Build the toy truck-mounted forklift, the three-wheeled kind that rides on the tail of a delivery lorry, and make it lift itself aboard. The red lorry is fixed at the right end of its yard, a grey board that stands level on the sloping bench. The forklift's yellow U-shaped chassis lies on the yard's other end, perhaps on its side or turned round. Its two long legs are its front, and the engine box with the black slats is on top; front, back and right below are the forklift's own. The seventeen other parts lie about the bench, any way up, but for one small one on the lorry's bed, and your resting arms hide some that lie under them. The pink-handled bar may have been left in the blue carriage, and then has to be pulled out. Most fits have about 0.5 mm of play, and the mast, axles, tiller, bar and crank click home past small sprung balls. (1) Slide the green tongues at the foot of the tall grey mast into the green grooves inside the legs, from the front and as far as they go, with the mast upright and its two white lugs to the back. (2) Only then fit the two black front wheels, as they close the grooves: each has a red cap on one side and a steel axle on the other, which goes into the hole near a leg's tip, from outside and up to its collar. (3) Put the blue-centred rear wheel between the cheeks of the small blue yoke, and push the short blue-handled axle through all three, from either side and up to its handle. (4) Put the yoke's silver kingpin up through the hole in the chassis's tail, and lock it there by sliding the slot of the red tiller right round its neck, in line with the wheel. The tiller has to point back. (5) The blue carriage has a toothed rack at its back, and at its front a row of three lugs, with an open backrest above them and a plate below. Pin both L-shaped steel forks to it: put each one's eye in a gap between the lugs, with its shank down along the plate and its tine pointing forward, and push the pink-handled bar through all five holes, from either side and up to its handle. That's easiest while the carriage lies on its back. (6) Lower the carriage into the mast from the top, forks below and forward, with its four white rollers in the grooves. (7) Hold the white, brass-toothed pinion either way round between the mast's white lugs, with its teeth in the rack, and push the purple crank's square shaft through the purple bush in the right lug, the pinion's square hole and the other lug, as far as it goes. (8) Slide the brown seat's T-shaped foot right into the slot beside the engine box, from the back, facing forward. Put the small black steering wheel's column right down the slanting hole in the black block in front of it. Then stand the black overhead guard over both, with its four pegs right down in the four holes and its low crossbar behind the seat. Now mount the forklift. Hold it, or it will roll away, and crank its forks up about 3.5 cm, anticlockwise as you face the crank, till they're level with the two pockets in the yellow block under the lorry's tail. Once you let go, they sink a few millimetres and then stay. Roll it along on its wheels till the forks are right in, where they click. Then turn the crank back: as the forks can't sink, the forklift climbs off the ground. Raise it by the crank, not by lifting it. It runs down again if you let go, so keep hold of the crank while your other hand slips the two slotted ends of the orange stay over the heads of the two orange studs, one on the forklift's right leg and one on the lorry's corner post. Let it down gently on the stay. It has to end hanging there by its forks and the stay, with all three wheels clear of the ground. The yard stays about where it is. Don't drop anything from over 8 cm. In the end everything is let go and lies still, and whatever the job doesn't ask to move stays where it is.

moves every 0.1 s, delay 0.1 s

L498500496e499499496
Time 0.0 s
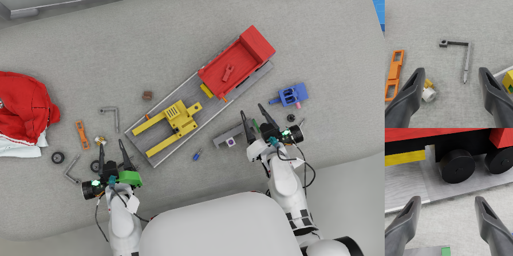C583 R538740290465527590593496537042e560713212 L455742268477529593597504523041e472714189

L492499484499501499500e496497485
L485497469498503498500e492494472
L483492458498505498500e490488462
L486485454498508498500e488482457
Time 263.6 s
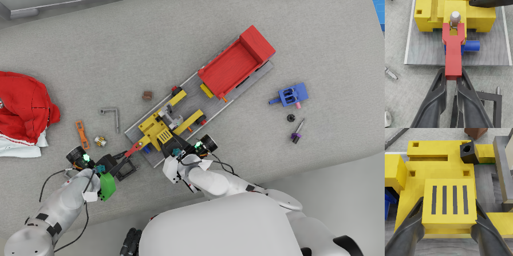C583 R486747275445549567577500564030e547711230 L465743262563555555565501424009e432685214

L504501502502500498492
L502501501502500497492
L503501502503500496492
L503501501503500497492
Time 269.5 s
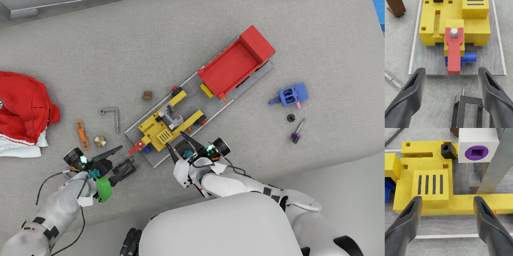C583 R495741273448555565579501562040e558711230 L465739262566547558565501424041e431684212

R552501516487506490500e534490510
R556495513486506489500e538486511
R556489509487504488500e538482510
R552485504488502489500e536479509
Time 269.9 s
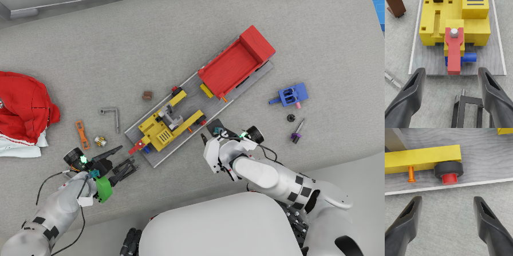C583 R516741277463575555583501555040e572707234 L465739262566547558565501424041e431684212

R545482499489501489500e532478507
R537482496491500490500e526479505
R527485495494499492500e520483503
R517490497497499495500e512489502
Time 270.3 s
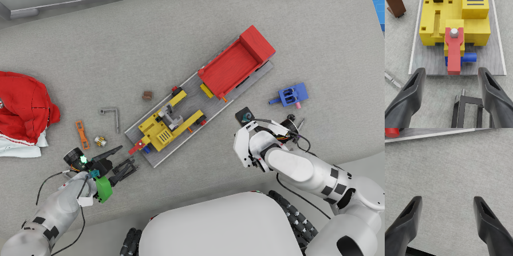C583 R534734276476588541584497555040e584699236 L465739262566547558565501424041e431684212

R507495499e505495501
R501499500
hold
hold
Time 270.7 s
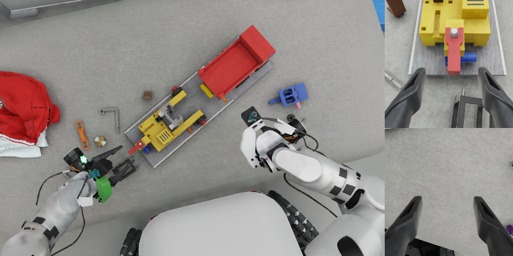C583 R537732276478589540583496555040e587696237 L465739262566547558565501424041e431684212

hold
R502502502499501499500e499500501
R505506505498501498500e498500503
R508510509496501497500e497499505
R512514513493502495500e496499508
R515516516492504495500e494498510
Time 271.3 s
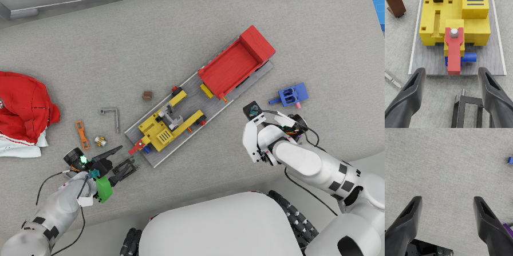C583 R540736278483592535584495554040e586696238 L465739262566547558565501424041e431684212

R518517517491505495500e494498511
R520516518491505495500e493497512
R521514518491506496500e493496512
R522512517491507497500e493496512
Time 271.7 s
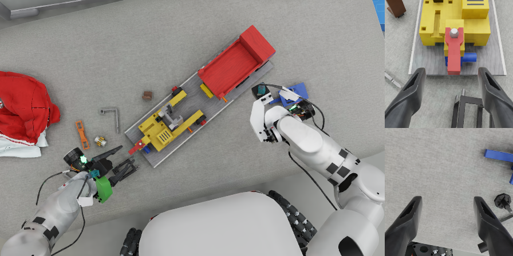C583 R548743285492597523588496548040e583695243 L465739262566547558565501424041e431684212

R522509516491508499500e493495512
R520506515493508500500e493495511
R517504513495507500500e494495510
R514502510495506501500e495496508
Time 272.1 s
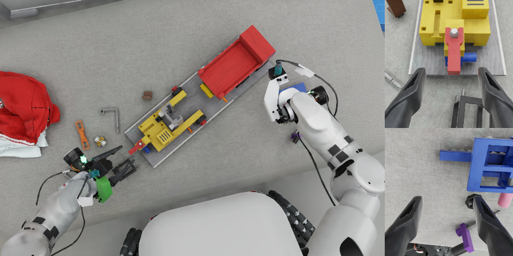C583 R558747292496599511593500537040e580693247 L465739262566547558565501424041e431684212

R510500508497504501500e496497506
R505500505499503501500e498498503
R501500502e499499501
hold
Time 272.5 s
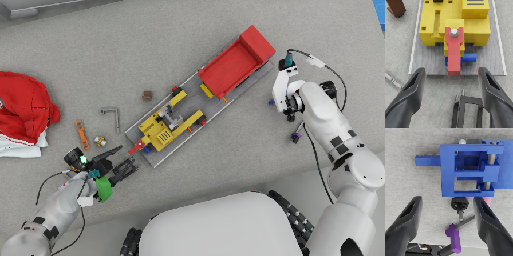C583 R561747294495600508595502532040e579692249 L465739262566547558565501424041e431684212

hold
hold
hold
R500501500500500500486
R500502499500500500486
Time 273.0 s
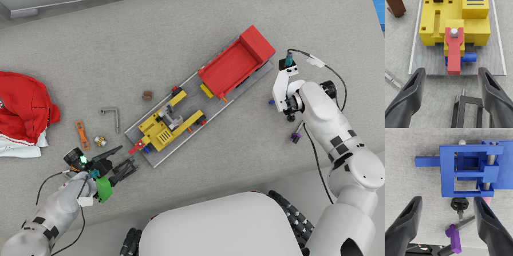C583 R561747294495600508595502532037e579692249 L465739262566547558565501424041e431684212

R500503499500500499492
R501504498
R501504499
R501504500
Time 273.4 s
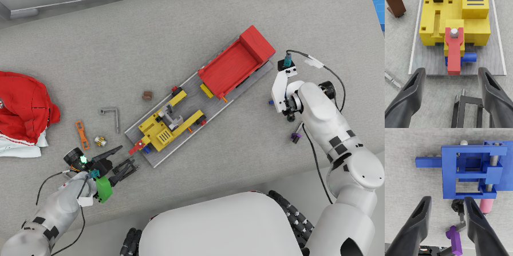C583 R561748294496600508595501532026e579692249 L465739262566547558565501424041e431684212

R500504500
R500503500
R500503500
R501503500
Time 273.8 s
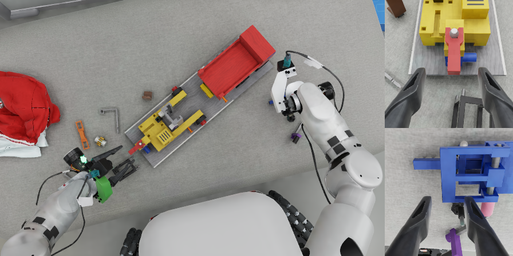C583 R561750294496600508595501532026e578693249 L465739262566547558565501424041e431684212

R501503500
R500503500
R500503500
R500503500
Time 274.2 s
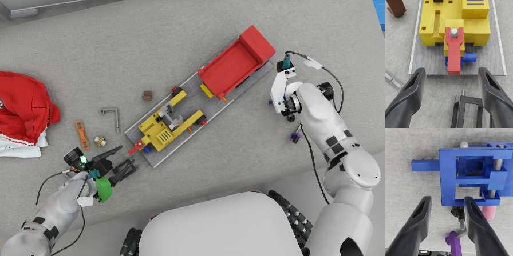C583 R561751294496600508595501532026e577693250 L465739262566547558565501424041e431684212

R500504500
R500504500
R500502500
R501502501
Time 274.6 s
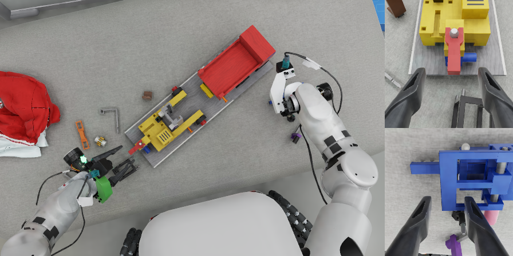C583 R561752294496600508595501532026e576694250 L465739262566547558565501424041e431684212

R501503501
R500503500
hold
R500502500
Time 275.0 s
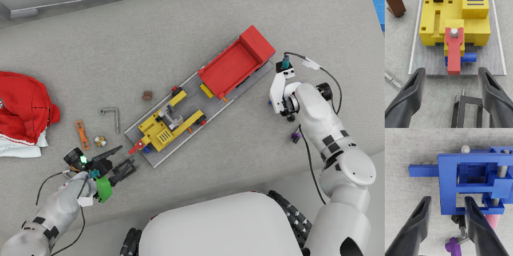C583 R561753294496600508595501532026e576694250 L465739262566547558565501424041e431684212

R500503500
R500503500
hold
hold
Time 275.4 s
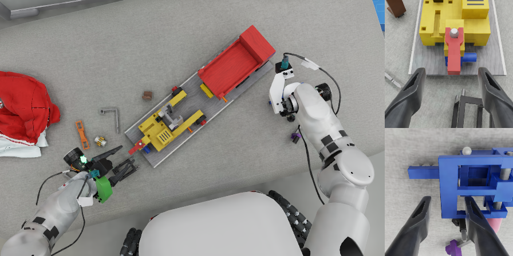C583 R560754294496600508595501532026e575694250 L465739262566547558565501424041e431684212

hold
hold
R501500500500500500474
R500500500500500500474
R500500500500500500488
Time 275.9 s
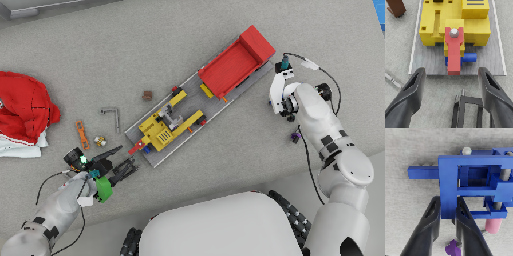C583 R561754294496600508595501533011e575694250 L465739262566547558565501424041e431684212

R501500500500500500491
R501500500500500500491
R500500500500500500491
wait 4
R500494500
R500487500
R501480500
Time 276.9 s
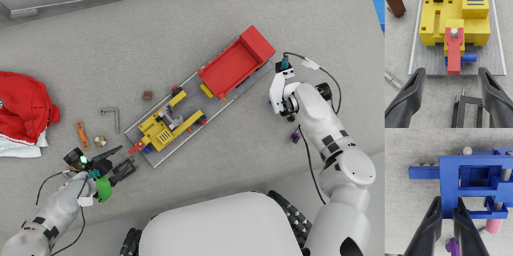C583 R560752294496600508594501533010e576694250 L465739262566547558565501424041e431684212

R501475500
R501477501
R500481501
R500490500
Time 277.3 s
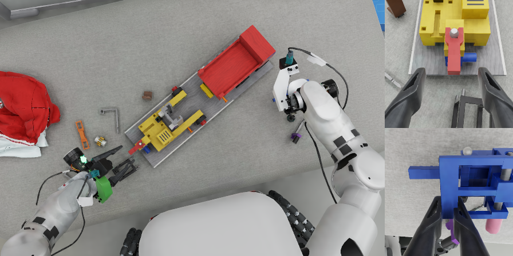C583 R561742294496600508595501533010e581690249 L465739262566547558565501424041e431684212

R500497501
hold
hold
hold
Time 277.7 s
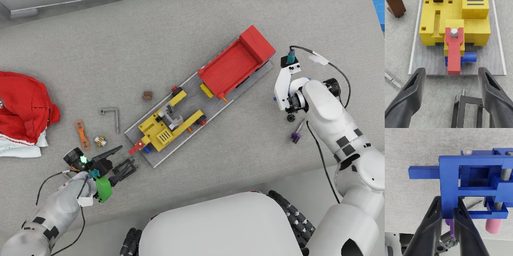C583 R561742294496600508595501532010e581690250 L465739262566547558565501424041e431684212

hold
R495500499500496500491e499500501
R483501496501487499491e496501502
R468503491502474497491e492502505
R456504485502462496491e488502507
R448503478503454495491e484502509
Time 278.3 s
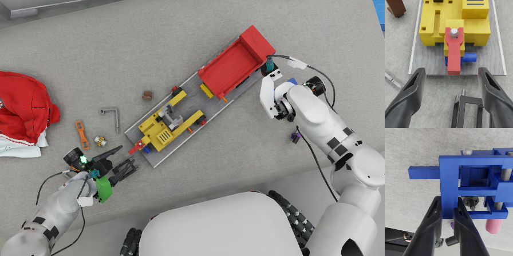C583 R552743291497600509582498558010e579690251 L465739262566547558565501424041e431684212

R445502470503449495491e483501509
R448502463504445495491e482500510
R454501459504445495491e482498509
R463501457504447494491e482498509
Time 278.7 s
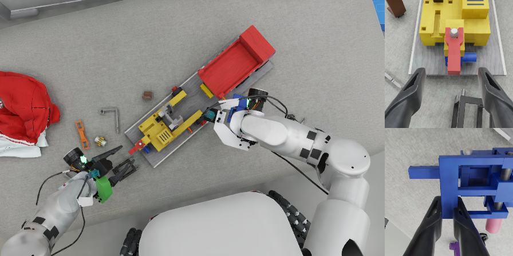C583 R530744278497599512517489598010e572690255 L465739262566547558565501424041e431684212

R473500459504452495491e483497507
R482500464503460496491e487497506
R489500473502470497491e489497504
R494500484501482498491e493498503
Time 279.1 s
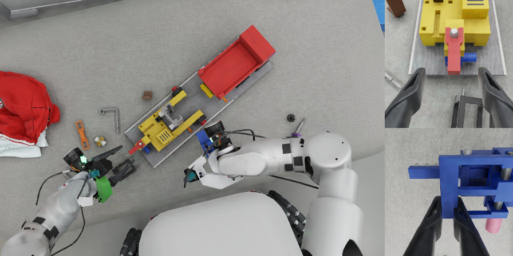C583 R519744261496599515449485585010e566689257 L465739262566547558565501424041e431684212

R498500494500493499491e497499501
R500500498
hold
hold
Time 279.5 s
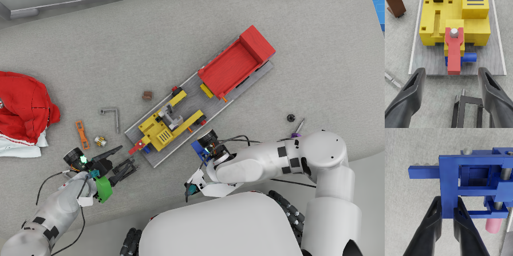C583 R519744259496599514444486581010e564689258 L465739262566547558565501424041e431684212

hold
R499506501e498503499
R498519503e495509495
R499530503e492514492
R500525501e493511493
R500511499e497505497
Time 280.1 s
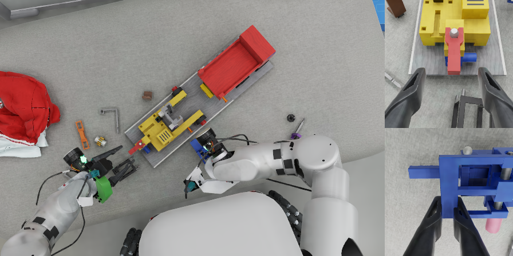C583 R518753261496599515444486581010e563692256 L465739262566547558565501424041e431684212

R500503499
hold
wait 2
R500502500
R500503500
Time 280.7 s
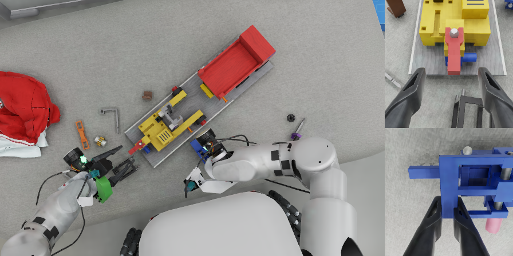C583 R518754261496599514444486581010e562693255 L465739262566547558565501424041e431684212

R500503499
R500502500
R500502500
R500502500
